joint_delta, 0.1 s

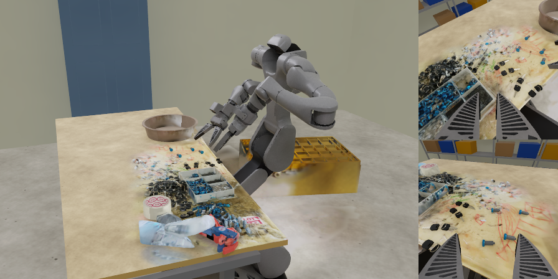R joints -152 -4 15 -164 0 -45 24, 300 -214 64, 73 23 -65, 29 -96 -1, 118. L joints 74 76 17 -163 -123 54 62, 330 83 141, 50 -33 -80, -66 -74 -10, 35. Camera 960 1686 808, -32 -88 -34, -94 34 0

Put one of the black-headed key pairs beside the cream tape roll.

L122477895523457513518502
